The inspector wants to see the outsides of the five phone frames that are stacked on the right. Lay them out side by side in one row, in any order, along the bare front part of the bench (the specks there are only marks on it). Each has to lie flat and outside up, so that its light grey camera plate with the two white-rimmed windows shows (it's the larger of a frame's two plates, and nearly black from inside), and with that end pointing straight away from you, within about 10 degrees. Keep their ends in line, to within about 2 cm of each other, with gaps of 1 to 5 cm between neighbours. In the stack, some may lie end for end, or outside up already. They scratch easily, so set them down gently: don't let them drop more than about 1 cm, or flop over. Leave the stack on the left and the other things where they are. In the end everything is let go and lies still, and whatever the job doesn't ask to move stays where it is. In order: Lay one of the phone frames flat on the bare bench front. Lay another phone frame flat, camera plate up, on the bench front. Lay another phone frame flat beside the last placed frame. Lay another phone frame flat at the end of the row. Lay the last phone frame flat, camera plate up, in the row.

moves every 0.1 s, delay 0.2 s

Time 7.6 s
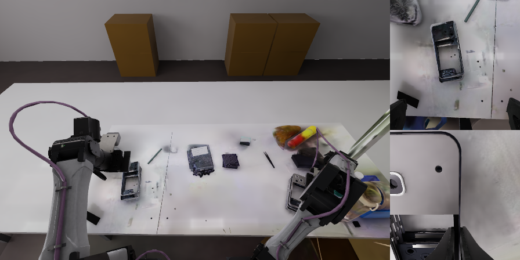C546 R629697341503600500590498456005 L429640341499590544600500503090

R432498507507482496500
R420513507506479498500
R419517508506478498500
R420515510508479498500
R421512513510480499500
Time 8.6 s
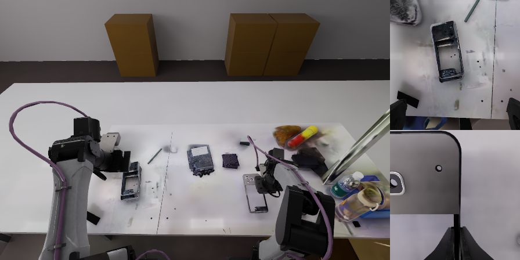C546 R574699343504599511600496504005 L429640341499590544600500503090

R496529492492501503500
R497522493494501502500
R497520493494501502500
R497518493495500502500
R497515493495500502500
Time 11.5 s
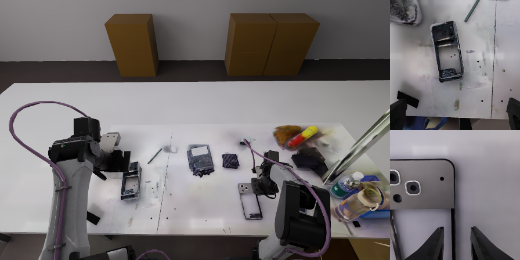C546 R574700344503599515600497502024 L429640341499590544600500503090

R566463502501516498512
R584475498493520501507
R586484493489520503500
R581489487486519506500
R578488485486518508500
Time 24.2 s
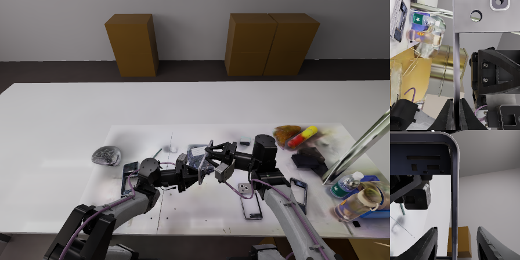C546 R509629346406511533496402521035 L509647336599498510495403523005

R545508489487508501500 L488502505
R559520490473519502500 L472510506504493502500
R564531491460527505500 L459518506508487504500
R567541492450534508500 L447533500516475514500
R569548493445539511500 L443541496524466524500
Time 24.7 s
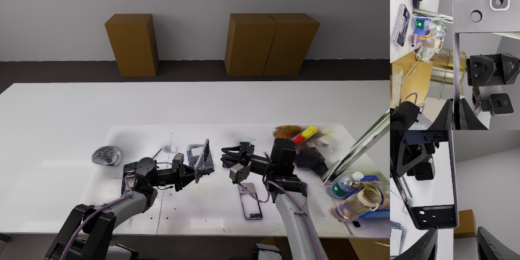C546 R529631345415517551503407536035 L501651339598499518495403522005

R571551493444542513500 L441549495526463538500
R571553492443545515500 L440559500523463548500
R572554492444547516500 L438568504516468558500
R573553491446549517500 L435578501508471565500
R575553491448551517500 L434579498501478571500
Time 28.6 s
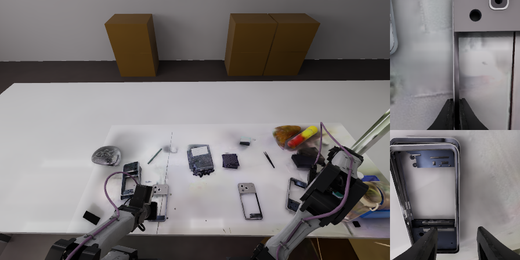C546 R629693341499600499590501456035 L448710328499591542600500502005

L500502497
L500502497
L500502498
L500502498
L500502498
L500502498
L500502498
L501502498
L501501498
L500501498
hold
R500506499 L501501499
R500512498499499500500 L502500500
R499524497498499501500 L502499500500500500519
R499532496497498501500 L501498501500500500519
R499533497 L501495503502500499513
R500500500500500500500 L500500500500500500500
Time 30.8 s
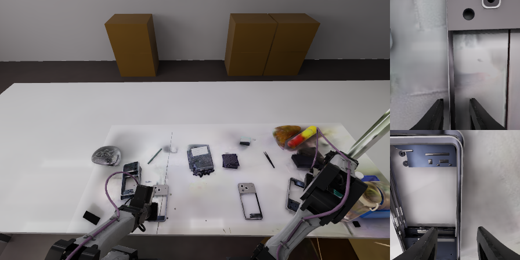C546 R628699340497600498590501457035 L449710327500591542600500500022

R501508500 L500493505504500499500
R501513500 L500487508507500499500
R500517499 L501481512510500498500
R500519499 L503473519515500497500
R501519499 L505465527520500496500
R501516499 L506460534523500495500
R500514499 L507458536524500495500
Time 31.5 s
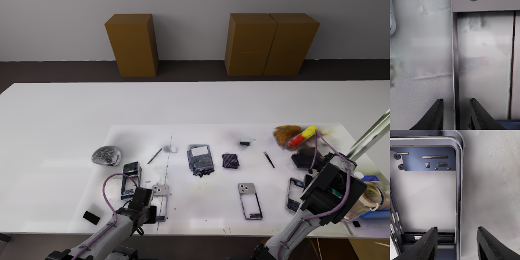C546 R628702341499600499590501457035 L448709324500591542600500501023

R499511498 L506465533520500496500
R499510497 L506470530517500496500
R498510497498500501494 L505474529516500497500
R498510497498500501494 L505474529515500497500
R498509497498500501488 L505474529516500497500
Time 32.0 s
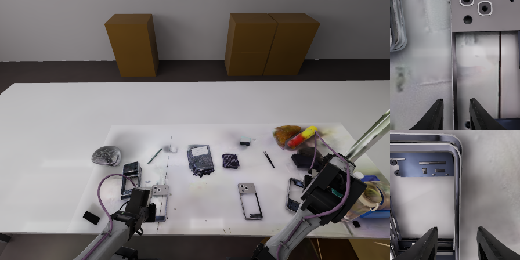C546 R629703341499600499590500457034 L449705326501588548600499501023

R499506498499500501488 L506474529516500497500
R500502499499500500488 L506474529515500497500
R501500500500500500489 L505477527514500497500
R501500500500500500491 L504480523511500498500
R501499500500500500493 L503484518509500498500
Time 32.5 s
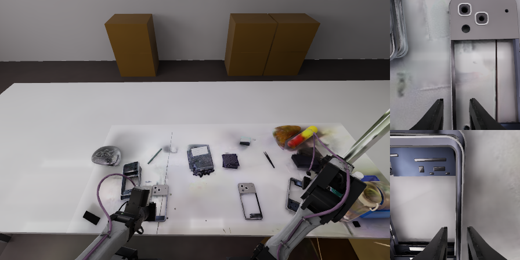C546 R628706340498600498590501457013 L449703328502585553600497500023

R501499500500500500495 L502489512506500499500
R500499500500500500495 L501495506504500499500
L501498502
hold
R500499500500500500504 L500502498
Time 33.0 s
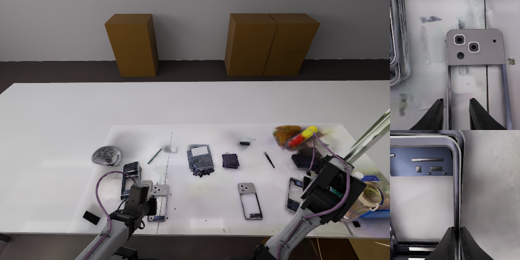C546 R628706340498600498591501457004 L450698333503580560600496500023

R500499500 L500503498
L500503498
L500503498
L500503498
L500503498
L500503498
L500503498
R501499500500500500514 L500503498
R501500501500500500510 L500503498
R500501500500500500506 L500502498
R501502500 L500502498
L500502498
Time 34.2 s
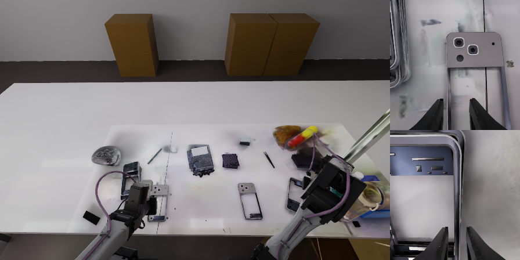C546 R628706340498600497591501458015 L450698333503580560600496500023

L500502498
R501502501500500500495
R501502501500500500495
R501501501500500500493
R501500501500500499494
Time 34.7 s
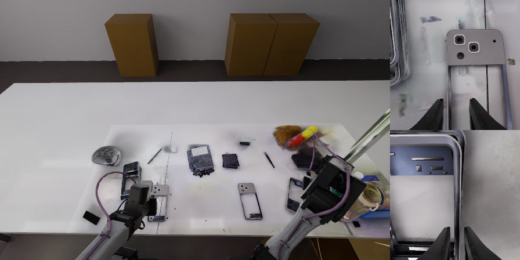C546 R628706340498600497591501458009 L450699333503580560600496500023

R501499501501500499495
R501499501
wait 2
R501499501501500499504
hold
R502495502 L502498500500500498500
R502491502502500498500 L504496501501499495500
R504478504505500495500 L507493501502498491500
R505466506507500492500 L510490501503497487500
R494447508515492490500 L515485502505496479500
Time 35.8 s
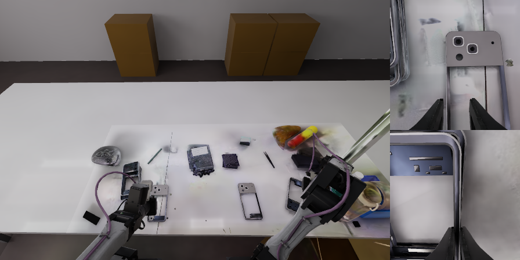C546 R628706340498600498591501458005 L451698333505579561600493501023

R480434508521485489500 L519482502505496474500
R453436507526472491500 L526477503505496466513
R435443510530461493500 L532472504505497460513
R421452513532453494500 L537467505504499455507
R416455516533448495500 L540463506504502452500
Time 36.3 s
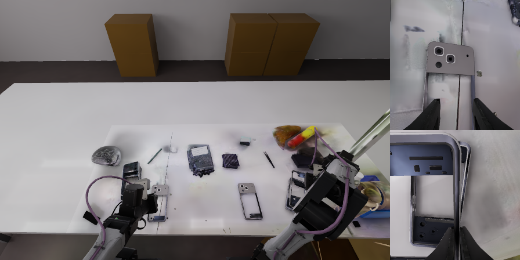C546 R620685339510597521597496475005 L457691334524570567593463505035

R416454518535446494500 L542459507502505451500
R415453518537444493500 L544456507501508451500
R412453515538444493500 L545452506499513451500
R409453513538443493500 L545449506497516452500
R408451511539444493500 L544447505496519455500
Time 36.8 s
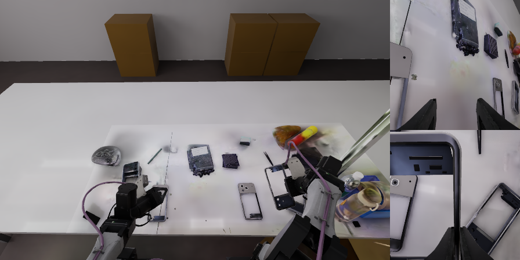C546 R589670342493581558593484533005 L471679336559545567558418505035

R407450509540444493500 L544443504496522458500
R407450505541445493500 L543439503495525462500
R408450503543446493500 L543435502495528466500
R409449501544447494500 L541432502497529471500
R411448500546448495500 L537434501497530476500
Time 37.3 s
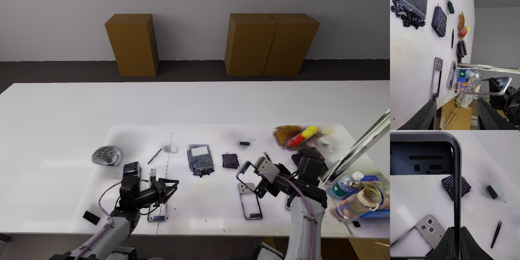C546 R555654345454553572551449570005 L485669339587519546513402516035

R413447499547450496500 L531445498497527483500
R416446497548452497500 L525455496497523488500
R427452497544458499500 L517467495498518492500
R437456497541464501500 L512477496498514495500
R456461497533474502500 L507485497500509497500
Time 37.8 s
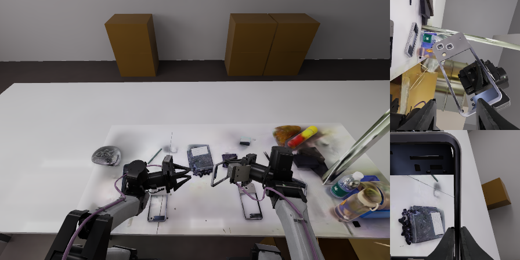C546 R522639346417525549505415552005 L497652340598500519496403522035

R468463496528480502500 L505488498501506498500
R482469495520488502500 L503491499502504499500
R489476495514492502500 L502493501503503499500
R493483494508494502500 L502493502503502499500
R495486494505495501500 L502493502503501499500
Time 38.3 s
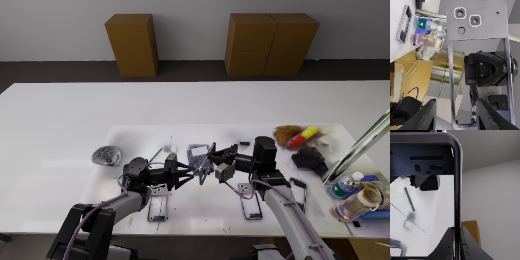C546 R511632347408514536496404527005 L498650339599498512495403525035

R495488494504495501500 L502494502503501500500
R495489495504496501500 L501496501
R496492495502497501500 L501498501
R497495497
R499496499 L500502500
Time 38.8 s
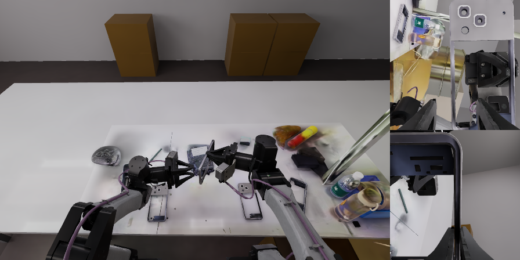C546 R510630346406512533496403523005 L499647340599497511495403522035

R500497499
R500498500
hold
hold
hold
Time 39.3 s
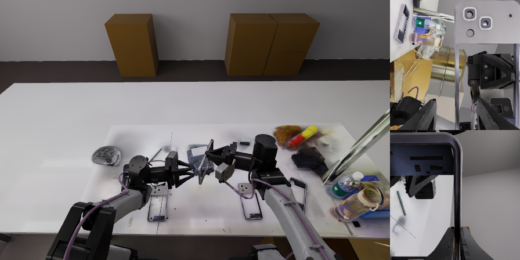C546 R509629346406511532496403522005 L499648340599498511495403523035

hold
hold
L503498499
L507497498
L515496495
L520493494
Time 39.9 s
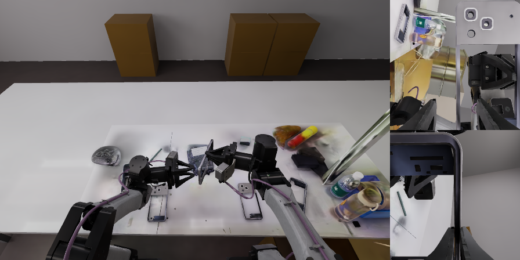C546 R509629346406511532496403523005 L500648339600498510496403524035

L519493496
L515494499501497500500
L511497502500496500500
L510497502500497500500
L506497503500497499500
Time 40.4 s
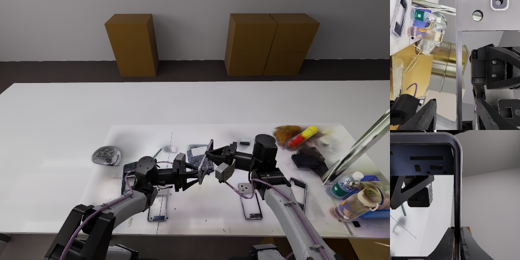C546 R509629346406511532496403523005 L507647335600498507497403523035

L503497503501497499500
L500497504501497499500
L500497503
L500497502501498499494
L500498502501498499494
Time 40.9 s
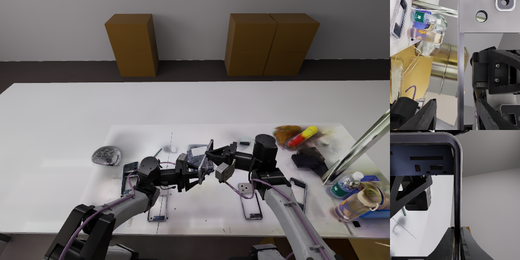C546 R509629346406511532496403523005 L509647336600498509496403524035

L500498501501499499488
L500498501501499500488
L500499500500500500488
L500500500500500500489
L500500499500500500490
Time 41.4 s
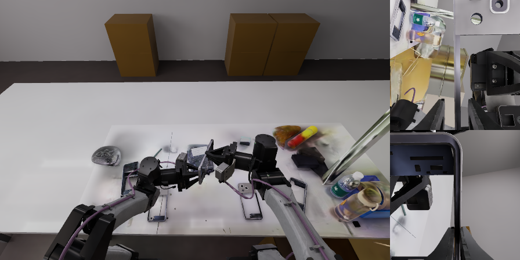C546 R509629346406511532496403523005 L509646336599498510496403523017

L500500499500500500493
L500500499500500500495
L500500499500500500495
hold
hold
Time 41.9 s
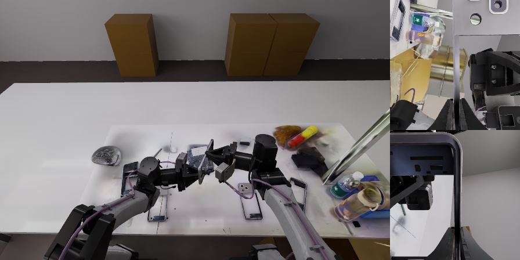C546 R509629346406511532496403523005 L509646336599498510495403522004

R500500500500500500532 L500500499500500500504
R500501499500500500532
R506500498500499500520
R512500496
R530503492494504500500 L494503503
R545507489488508501500 L488503504
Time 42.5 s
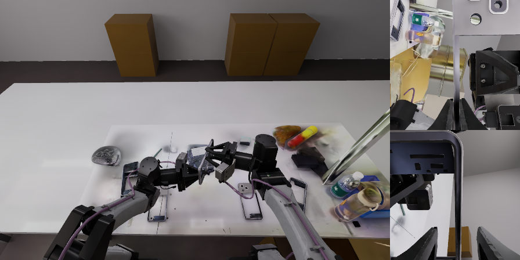C546 R510628345406511532496402522035 L509646336599497510495403522004

R559520489474519502500 L477514505500494503500
R565533491461527504500 L466525506501488505500
R568545492450535508500 L466541500503480515500
R570551492445539510500 L470552498505473523500
R571555491444542513500 L472560497507472537500
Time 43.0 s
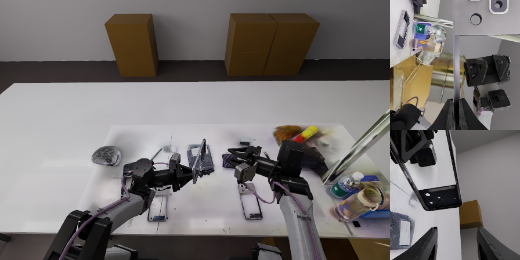C546 R535632345420520556509411544035 L500651338598501521497402521004

R572555491444545515500 L471571499507472547500
R573557491444547517500 L469581501506477559500
R573556490445549517500 L465586499505481566500
R575555489448551517500 L461582499505487572500
R577554488449553516500 L458570499508493574500
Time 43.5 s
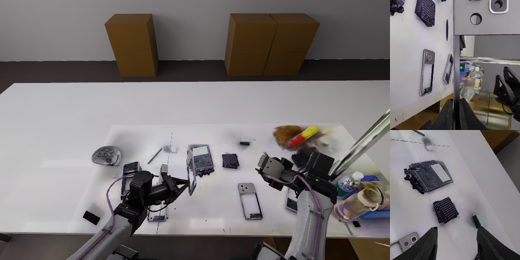C546 R565648345455552572555453569035 L493669335576540551540409511005

R579554487451555515500 L456564499507500573500
R581553487452556514500 L454565498503504572500
R582553485453558512500 L456563495497505560500
R582552483454559510500 L460556493493505548500
R581553481455559508500 L470538495493503531500
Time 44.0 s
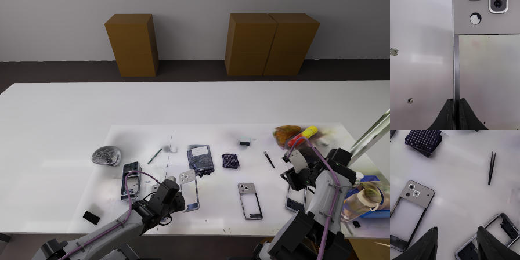C546 R597665345487585551595496531035 L483697331524582551595470504005

R579553478455558507500 L479525497494501520500
R560556477463547506500 L488514500496501512500
R540558475470536505500 L492510500497500509500
R514549473479522505500 L493509500497500507500
R504536479486513504500 L494508499497500507500
